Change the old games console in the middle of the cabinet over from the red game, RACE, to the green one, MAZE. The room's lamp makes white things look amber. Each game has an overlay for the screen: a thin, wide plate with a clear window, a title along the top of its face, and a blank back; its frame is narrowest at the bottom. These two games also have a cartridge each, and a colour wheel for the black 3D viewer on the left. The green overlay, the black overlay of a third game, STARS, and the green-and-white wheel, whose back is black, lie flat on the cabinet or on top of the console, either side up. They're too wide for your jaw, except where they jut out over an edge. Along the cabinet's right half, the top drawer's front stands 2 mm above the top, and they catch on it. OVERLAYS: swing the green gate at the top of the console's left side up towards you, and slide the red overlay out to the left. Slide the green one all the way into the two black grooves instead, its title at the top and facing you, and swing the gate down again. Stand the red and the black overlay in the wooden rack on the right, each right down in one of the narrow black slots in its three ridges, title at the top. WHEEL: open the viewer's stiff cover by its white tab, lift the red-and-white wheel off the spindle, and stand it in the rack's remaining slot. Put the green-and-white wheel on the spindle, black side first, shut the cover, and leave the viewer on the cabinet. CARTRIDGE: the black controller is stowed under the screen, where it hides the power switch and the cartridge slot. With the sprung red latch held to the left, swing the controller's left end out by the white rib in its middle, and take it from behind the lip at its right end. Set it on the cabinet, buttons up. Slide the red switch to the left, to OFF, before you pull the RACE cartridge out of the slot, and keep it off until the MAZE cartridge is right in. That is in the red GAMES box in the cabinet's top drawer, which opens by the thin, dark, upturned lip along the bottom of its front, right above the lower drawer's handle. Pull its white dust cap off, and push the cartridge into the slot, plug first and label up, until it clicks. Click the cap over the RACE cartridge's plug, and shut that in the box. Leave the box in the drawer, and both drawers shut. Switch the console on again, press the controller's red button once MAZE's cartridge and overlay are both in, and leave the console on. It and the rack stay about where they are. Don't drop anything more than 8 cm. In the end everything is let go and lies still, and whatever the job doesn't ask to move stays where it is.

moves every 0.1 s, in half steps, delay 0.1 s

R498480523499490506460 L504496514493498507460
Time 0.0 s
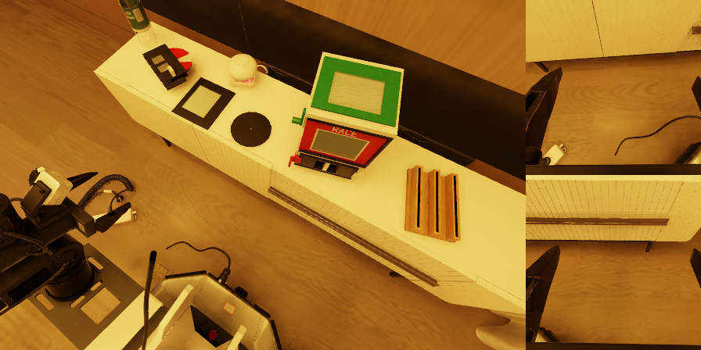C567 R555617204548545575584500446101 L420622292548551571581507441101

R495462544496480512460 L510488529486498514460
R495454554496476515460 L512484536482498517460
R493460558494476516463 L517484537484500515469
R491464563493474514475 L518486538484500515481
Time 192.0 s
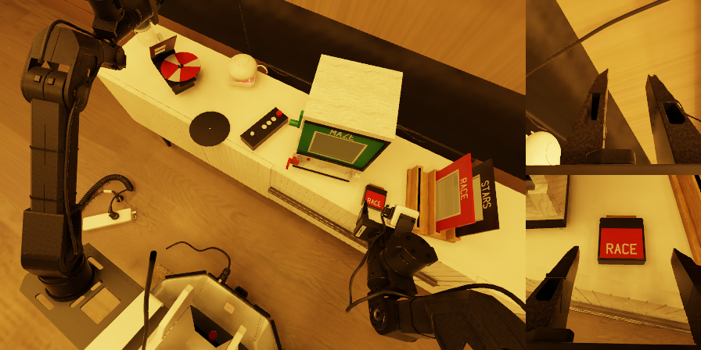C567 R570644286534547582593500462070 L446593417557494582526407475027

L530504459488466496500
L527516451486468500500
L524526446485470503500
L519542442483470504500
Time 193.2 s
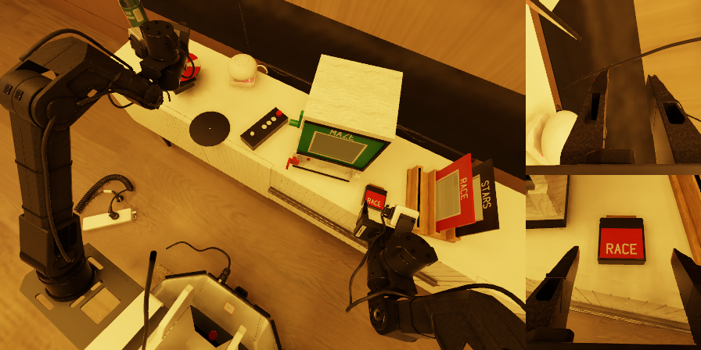C567 R570644286534547582593500462070 L449613396498518598532407517027

L498550479492484498500
L490542481494478499500
L492542481493480500500
L498534487494490499500
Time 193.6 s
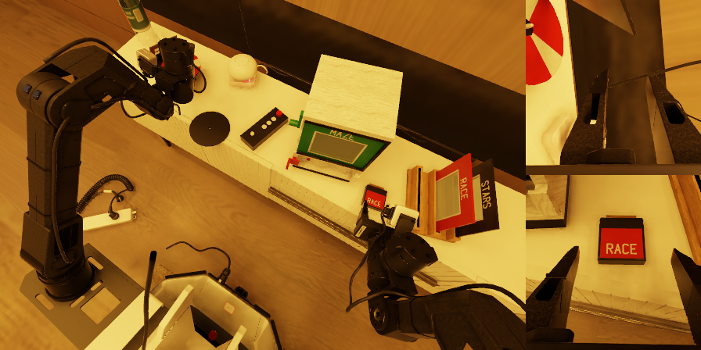C567 R570644286534547582593500462070 L447621393486521597529407524027

L495524489497490499500
L492520488497488499500
L495524489497490499500
L497520492497492499500
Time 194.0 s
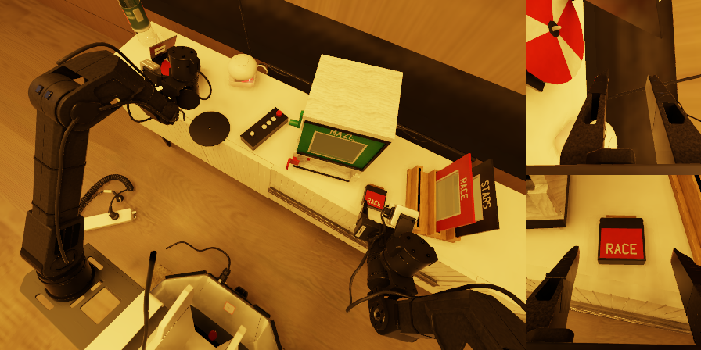C567 R570644286534547582593500462070 L446626391477523595526408529027

L497518492497492499500
L497516492497492499500
L497514492499492498500
L498514494499494498500
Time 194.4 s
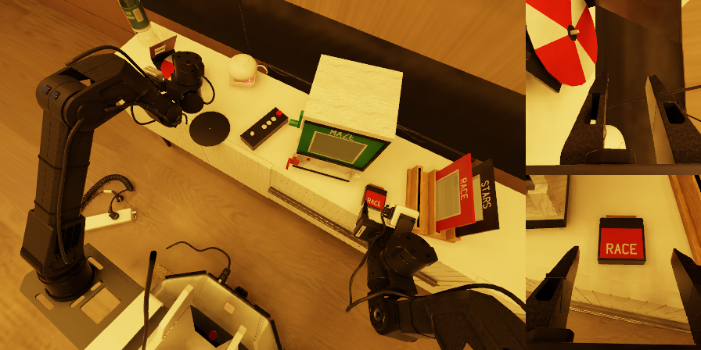C567 R570644286534547582593500462070 L444628390472524593524408531027

L502508496
L503504498
hold
hold
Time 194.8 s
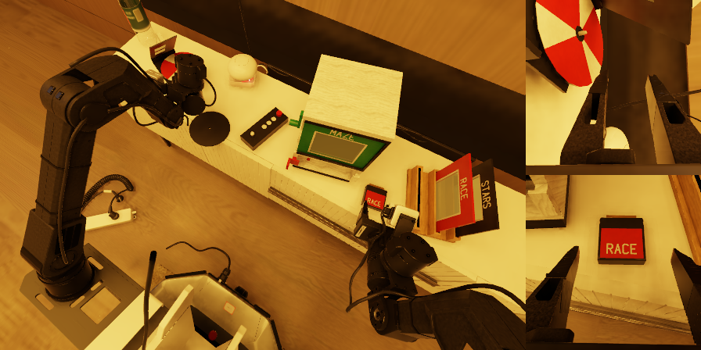C567 R570644286534547582593500462070 L444630390470525592523408532027

hold
L511510505507488493500
L518520509514478488500
L529532512514476486500
L528532513514476486500
L529528515516476485500
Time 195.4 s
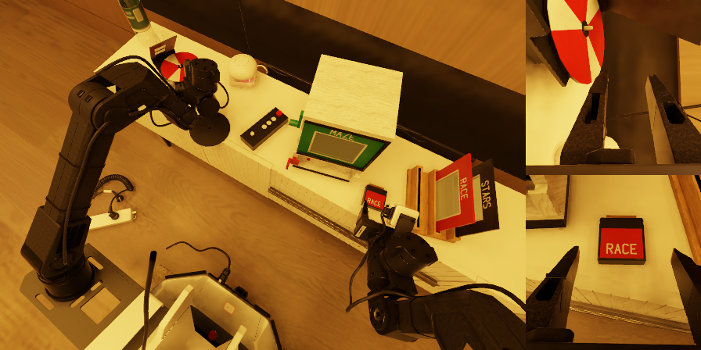C567 R570644286534547582593500462070 L447634391458519589511404526027

L526528514516476485500
L526532514514476486500
L524532515514476486500
L518522512509486492500
